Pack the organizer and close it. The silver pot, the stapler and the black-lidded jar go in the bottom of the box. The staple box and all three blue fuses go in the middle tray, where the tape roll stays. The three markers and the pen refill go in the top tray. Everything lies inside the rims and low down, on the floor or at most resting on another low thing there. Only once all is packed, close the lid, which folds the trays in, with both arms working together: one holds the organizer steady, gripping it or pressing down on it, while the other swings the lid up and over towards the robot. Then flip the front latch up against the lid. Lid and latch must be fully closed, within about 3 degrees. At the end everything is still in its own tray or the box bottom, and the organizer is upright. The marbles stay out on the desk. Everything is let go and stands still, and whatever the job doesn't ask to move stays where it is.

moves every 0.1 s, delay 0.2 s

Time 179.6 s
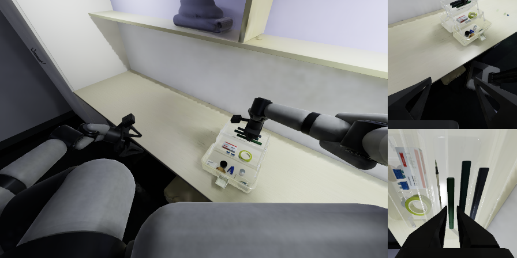C545 R571641373503600506552494585020e592557297 L446623351570568522532497405090e411566252

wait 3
R501494499
R501489498
R503480492499499500500
R504472488499497501500
R512479480499495501500
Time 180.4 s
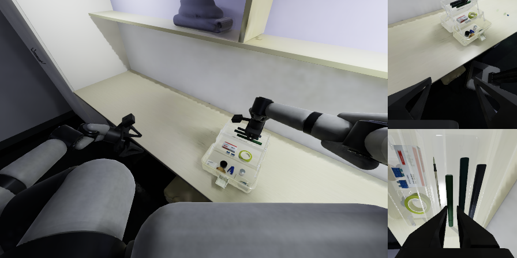C545 R573639373503600506553493585020e594555296 L446623351570568522532497405090e411566252

R520492472499495500500
R524501467498495499500
R522505466498494500500
R520502468499494500518
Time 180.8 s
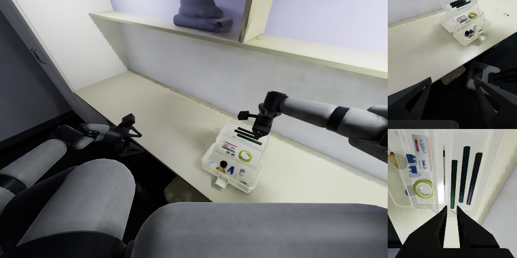C545 R578631366503600507548492588020e603548290 L446623351570568522532497405090e411566252

R521500469499494500518
R520502468498493500510
R521503467498492500500
R520504467498491500500
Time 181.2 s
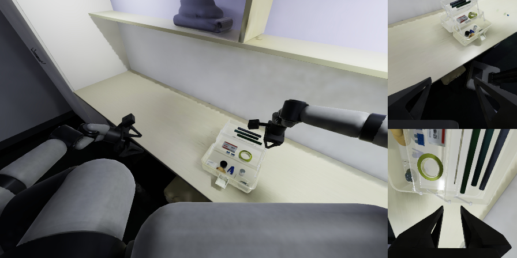C545 R586631355503600507540493591036e612543281 L446623351570568522532497405090e411566252

R520504467499491500500
R520505468499490500500
R520505468498488500500
R521506469498487499500
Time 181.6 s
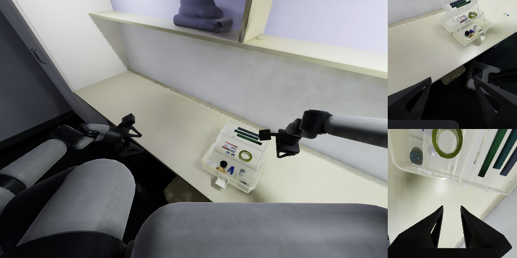C545 R596633342502600506525494596036e617536270 L446623351570568522532497405090e411566252

R520506469499487499500
R519508468499486500500
R519508468498485500500
R519509469498484500500
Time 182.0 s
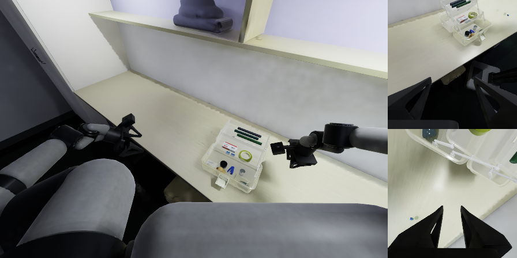C545 R603635332502600506509494599036e620530263 L446623351570568522532497405090e411566252

R519509469498484500500
R523510468498485499500
R523510467498486499500
R522510468498485500500
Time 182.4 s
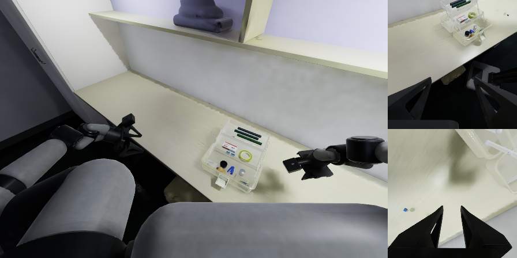C545 R610638321501600505485495599036e621526257 L446623351570568522532497405090e411566252

R521510468498485500500
R522509468498485499500
R520509468498485500500
R520509468498485500500
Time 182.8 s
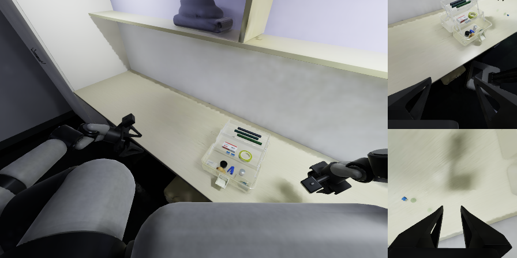C545 R620642309501600504460497592036e621523253 L446623351570568522532497405090e411566252

R521510467498485500500
R520510467498485500500
R520510467498485500500
R519510468498485500500
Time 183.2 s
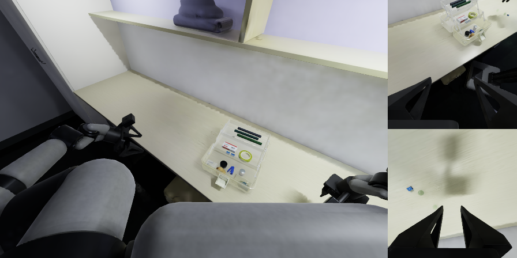C545 R627645299501600504442497582036e621523252 L446623351570568522532497405090e411566252

R520510467497485500500
R519509467497484500500
R519509467498485500500
R518509467498485501500
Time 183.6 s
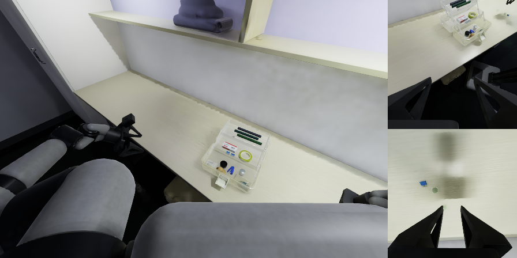C545 R636649288501600503425499566036e621524251 L446623351570568522532497405090e411566252

R517509469498486500500
R511506479499491500500
R507508484499494500500
R508509487499494500500
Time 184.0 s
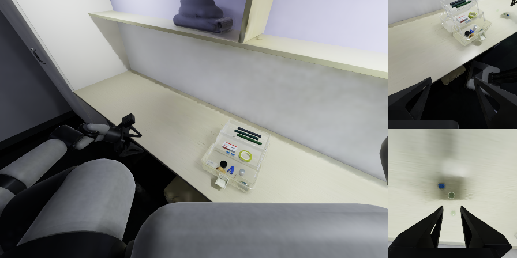C545 R643652277500600501413500549036e621526252 L446623351570568522532497405090e411566252

R508510486499494500500
R502509490499495501500
R500509494500497501500
R499509497
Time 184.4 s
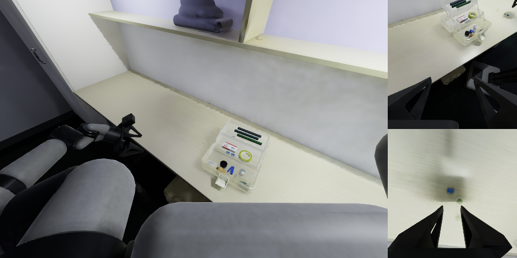C545 R647656271500600500409501541036e622529252 L446623351570568522532497405090e411566252

R498509498
R497509499
R498508499
R499507500
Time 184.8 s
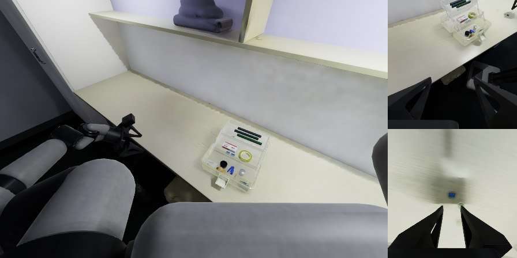C545 R647658270500600499409500540036e622532253 L446623351570568522532497405090e411566252

R499504500
R499502500
hold
hold
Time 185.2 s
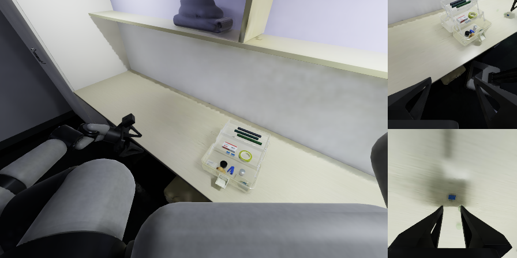C545 R647660270500600499409500540036e622534253 L446623351570568522532497405090e411566252

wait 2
R498507499500504500500
R498513497500509500500
R497519495499509500500
R498521494499507500500
R499516497499504500500
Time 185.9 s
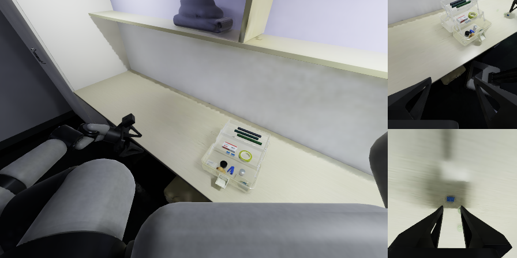C545 R646664270499600500412499547036e622536254 L446623351570568522532497405090e411566252

R499512498
R500507500
R500504499
R500502498499500499473
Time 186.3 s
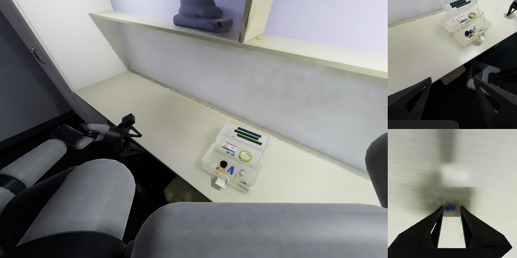C545 R646670269499600500414499550036e622542255 L446623351570568522532497405090e411566252

R500501498499500499473
R498501498500500500484
R497501499500500500492
R498501499500500500492
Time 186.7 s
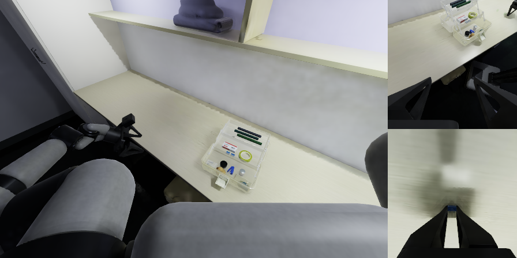C545 R647670269500600500414500551018e622542255 L446623351570568522532497405090e411566252

R498501500500500500493
R498495499
R498489498
R498477500
R502467499
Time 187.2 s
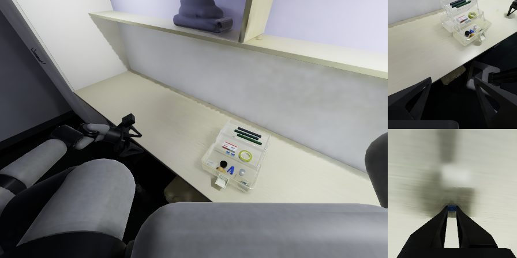C545 R646670269499600500414499550018e622541255 L446623351570568522532497405090e411566252

R505475501
R504489501
R499499498
R497500497
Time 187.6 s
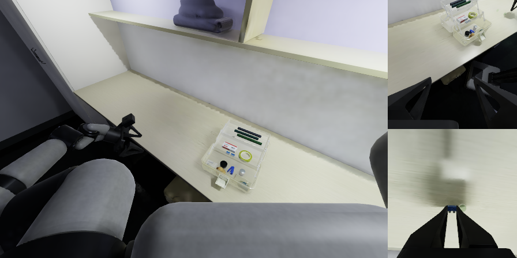C545 R647661270500600501413500550018e622533253 L446623351570568522532497405090e411566252

R497500497
R497500497
R498500498
hold
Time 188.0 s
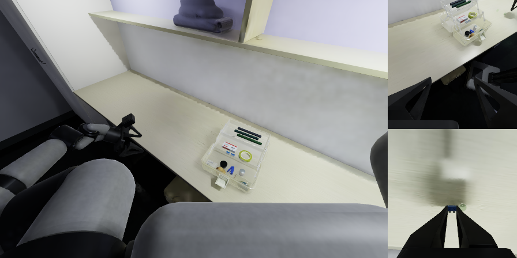C545 R647661270500600501414500550018e622533253 L446623351570568522532497405090e411566252

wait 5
R489496509
R479493518
R473490526
R477489527
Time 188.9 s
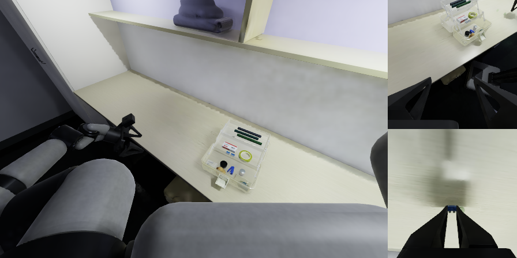C545 R641661270499600498414500551017e622532253 L446623351570568522532497405090e411566252

R479488526
R478489524
R477489524
R477489524
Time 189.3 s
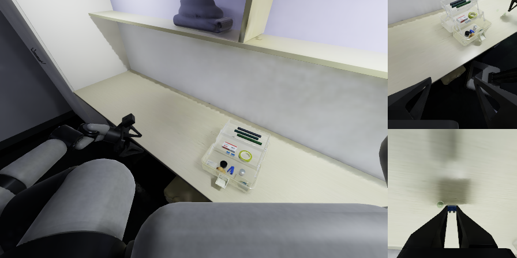C545 R632657280499600499414500550017e622529253 L446623351570568522532497405090e411566252

R476490525
R476490526
R474490527
R474490526501500500490
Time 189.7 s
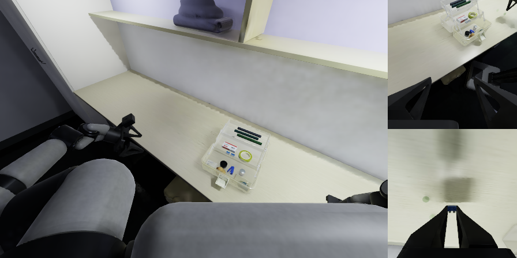C545 R621654288500600499414501551017e621527253 L446623351570568522532497405090e411566252

R475490527
R474489529
R474489529
R474489528
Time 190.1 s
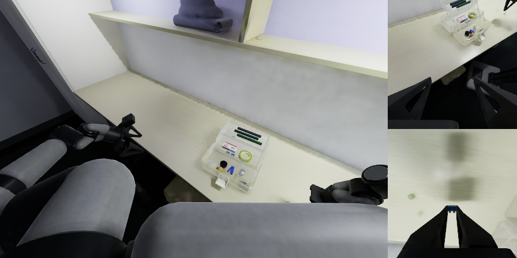C545 R612651296500600498414501552017e621527254 L446623351570568522532497405090e411566252

R474490528
R474490528502501500490
R473489528
R474489528
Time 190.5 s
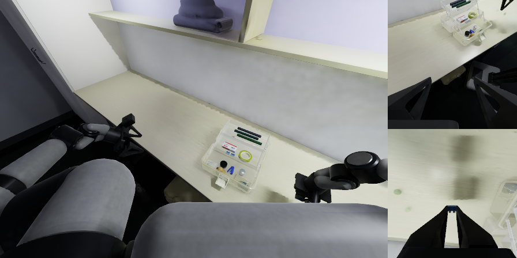C545 R600647306500600497414501552017e621529257 L446623351570568522532497405090e411566252

R474490529
R473491528
R472492528
R472492528
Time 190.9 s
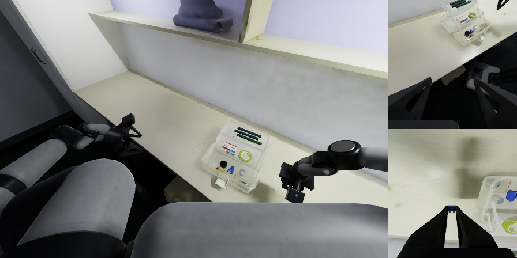C545 R591645314500600498415501552017e620532261 L446623351570568522532497405090e411566252

R473493529
R474494529
R475496529
R476497528
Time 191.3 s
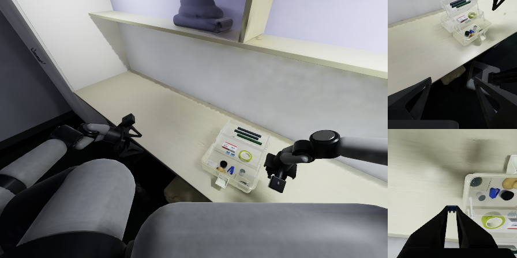C545 R578642324499600498414500551017e618537268 L446623351570568522532497405090e411566252

R475498528
R475498528e491521517
R475498528e489522517
R475500527
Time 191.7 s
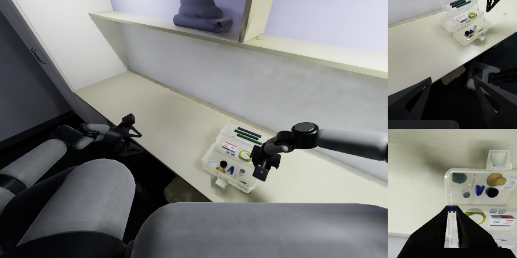C545 R569641333500600499414501551017e615543274 L446623351570568522532497405090e411566252

R474503523
R473502524
R473499527
R474498527
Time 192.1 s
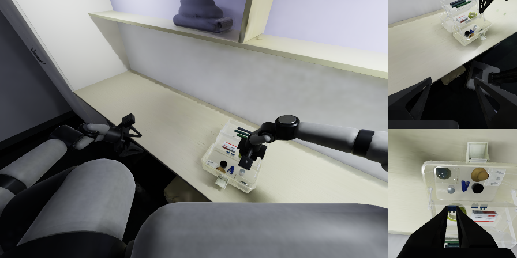C545 R557641344500600499414501551017e609552282 L446623351570568522532497405090e411566252

R474499526
R474499527
R474499528501502500490
R475498526
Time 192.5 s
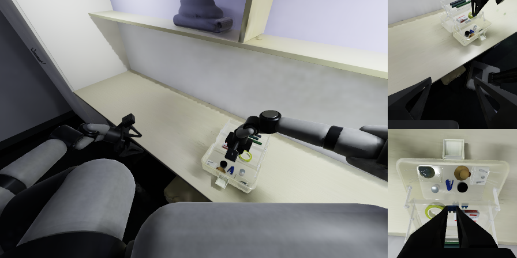C545 R548642351500600498414500552017e602557288 L446623351570568522532497405090e411566252

R484497518
R487499516
R490502516
R490502517
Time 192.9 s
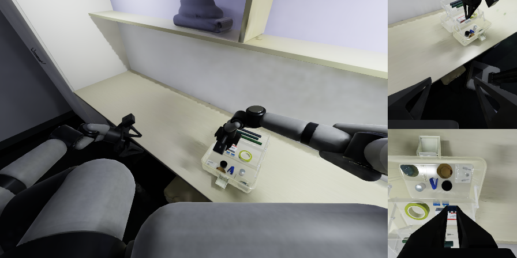C545 R538642359499600499415500552017e594562294 L446623351570568522532497405090e411566252

R490500511
R495504508
R500507507
R502508506
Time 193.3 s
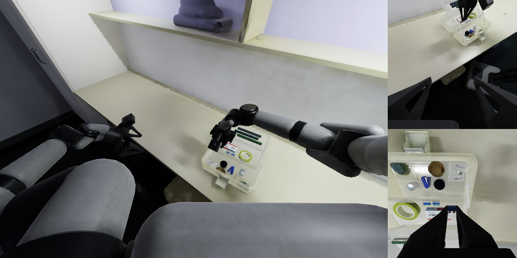C545 R534643363499600499415500552017e589563297 L446623351570568522532497405090e411566252

R500506505
R499507504
R500507504
R501507504
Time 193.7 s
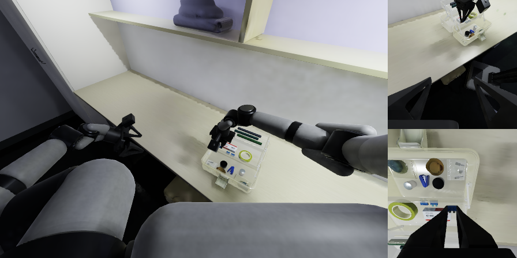C545 R534645364501600499415501552017e587564298 L446623351570568522532497405090e411566252

R502505504
R502502504501501501514
R501500504501501501510
R502500504501501500507
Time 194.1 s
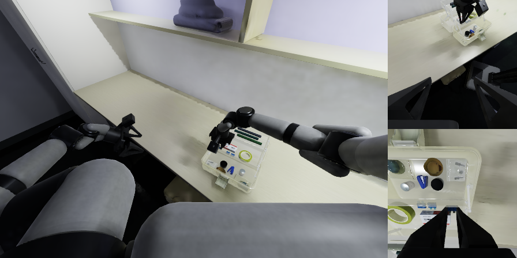C545 R534648364501600499415501552018e586565298 L446623351570568522532497405090e411566252

R502501503
R502501503
R501500503
R501500502
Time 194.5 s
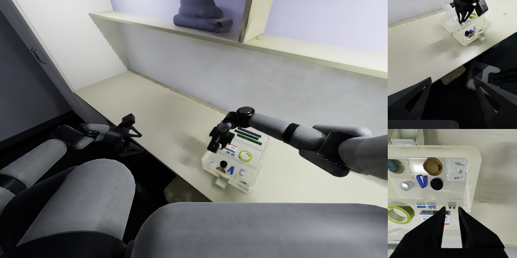C545 R534648365500600499415501552026e586565298 L446623351570568522532497405090e411566252

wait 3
R501494500
R501489500
R501476499
R504466499500502500500
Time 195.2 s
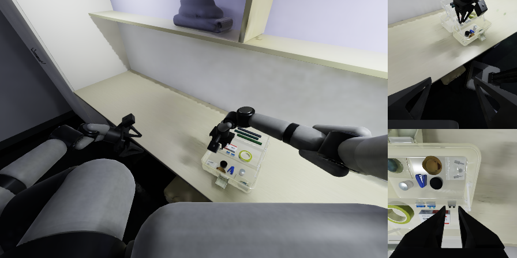C545 R534647365500600500415500553026e586565298 L446623351570568522532497405090e411566252

R517469500503509501500
R528479498504514502500
R538491495504518502500
R537498492503519503500
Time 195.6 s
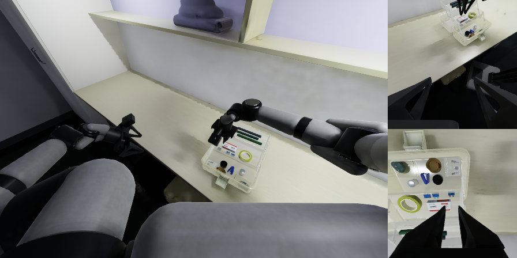C545 R537636366497600503420496560026e592561296 L446623351570568522532497405090e411566252

R534498491503518504500
R533497492503518505500
R534497492503518505500
R534497492503519505500
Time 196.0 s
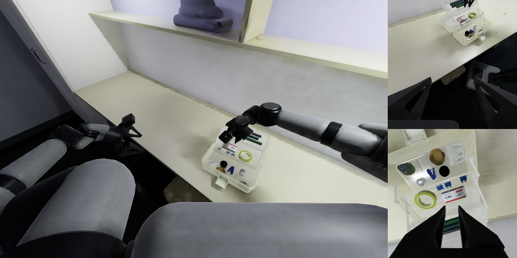C545 R550634364494599510438488578026e604557287 L446623351570568522532497405090e411566252

R534496493503519505500
R533496493502518506500
R533496493502518506500
R533496493502518506500
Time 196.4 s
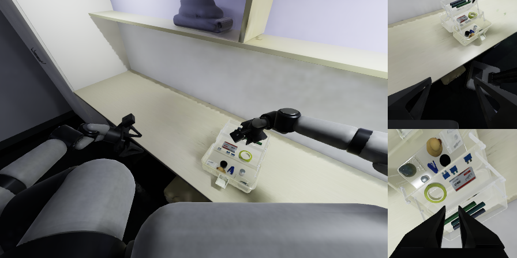C545 R565633361489598518466479592026e612553278 L446623351570568522532497405090e411566252

R532497492502518507500
R533497492502518507500
R533497492502517507500
R532496492501517508500
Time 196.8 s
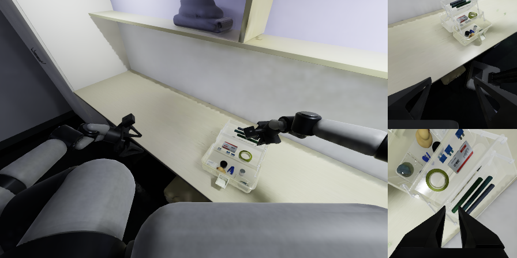C545 R577631360485596525490474596026e617549272 L446623351570568522532497405090e411566252

R530497493501518508500
R529498494501518508500
R524500494501517509500
R523501495500517509500
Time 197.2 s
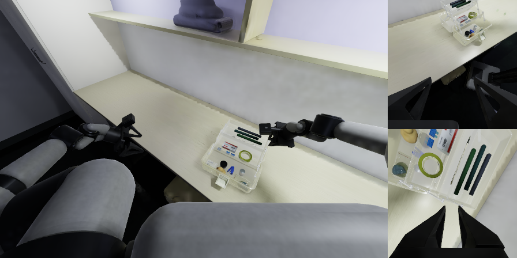C545 R589630358481593532518471594026e621545266 L446623351570568522532497405090e411566252

R521503497500517509500
R517503499500517509500
R511504500500516510500
R509505501500516510500
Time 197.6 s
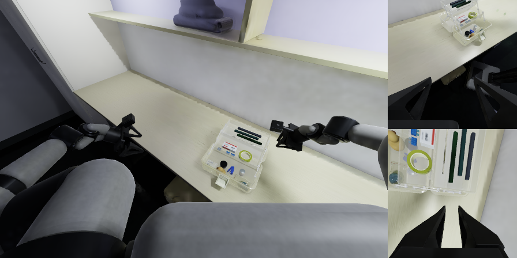C545 R597631357477590538544474586026e622542264 L446623351570568522532497405090e411566252

R506507501500517511500
R504507502500517511500
R503507502500516511500 L510502499501500499460
R501507503500515512500 L519504498502500498460
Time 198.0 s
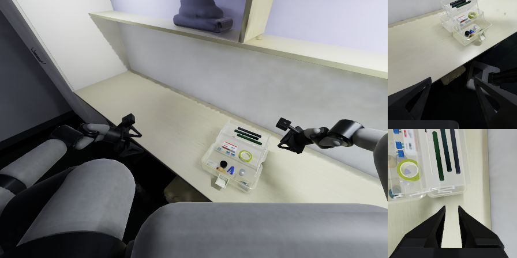C545 R601633358474586544566482573026e622544263 L446623351570568522532497405090e411566252

R501507503500515513500 L530507497502500497460
R502508503499515513500 L533512495501499497460
R502508503499515513500 L534510495501499496462
R501507504499515513500 L533509496502499496478
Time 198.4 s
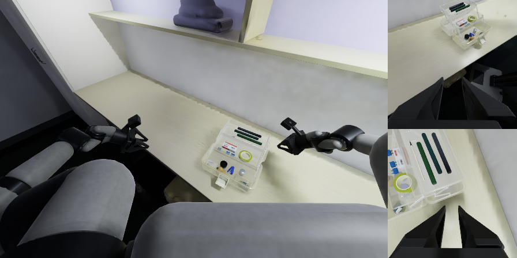C545 R602636359471581551583495556026e622547263 L454624351572565524532499405030e412568252

R501507503499514513500 L533509497502499497500
R502506503499514514500 L534509496501499497500
R502507503499514514500 L534507497502498497500
R502507504499514514500 L534506499503498497500
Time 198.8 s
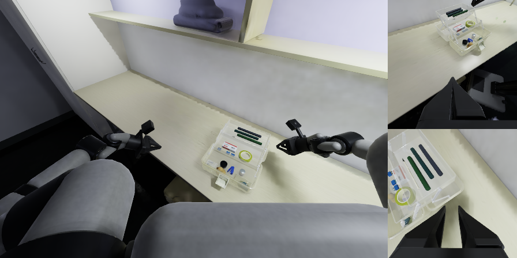C545 R603639361467575557593515535026e621551263 L469629349575561526533499406000e415575250

R501507504498514515500 L534506499502499497500
R501507504498514515500 L533506498502499497500
R502507504499513515500 L533503501503499497500
R501507503499512515500 L534504500503499497500
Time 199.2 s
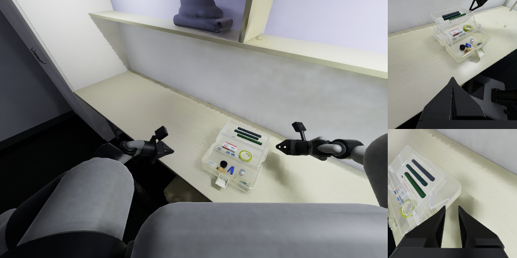C545 R605642362464570561593532518026e621555263 L481633347577557528535499406000e419580250

R502507502498512516500 L534505499503499496500
R500506504498512516500e496517498 L533504500503499496500
R500505504498511516500e495517498 L533504500503499497500
R498508502497511517500 L533505501503498497500
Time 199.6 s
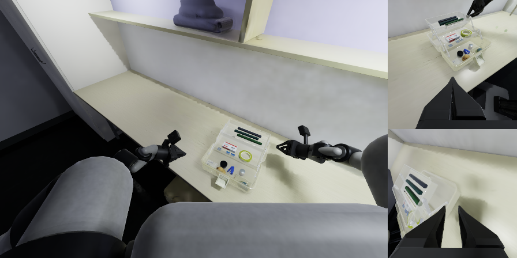C545 R607645363463564567587550500026e620560263 L494636346579553530536500407000e424587250

R499510501497511518500 L532506500502498497500
R498509501497510518500 L532507499502498497500
R499505504498510518500 L531507500502498497500
R500503505499509516500 L529507500502499497500
